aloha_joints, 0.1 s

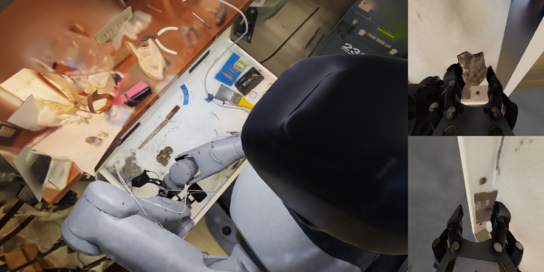R joints -54 -107 18 -45 9 9 25, 254 339 39, 0 87 -50, 0 -50 -87, 67. L joints 162 78 -94 -124 17 23 -11, 164 257 16, -1 0 -100, -100 6 1, 48. Camera 177 117 1073, 12 -13 -98, -74 -68 0
[2.827, 1.369, -1.643, -2.168, 0.291, 0.401, -0.195, 0.40, -0.940, -1.867, 0.308, -0.779, 0.164, 0.160, 0.433, 0.55]

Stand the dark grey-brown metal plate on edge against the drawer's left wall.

[2.827, 1.369, -1.643, -2.168, 0.291, 0.401, -0.195, 0.04, -0.943, -1.835, 0.310, -0.847, 0.165, 0.196, 0.433, 0.56]
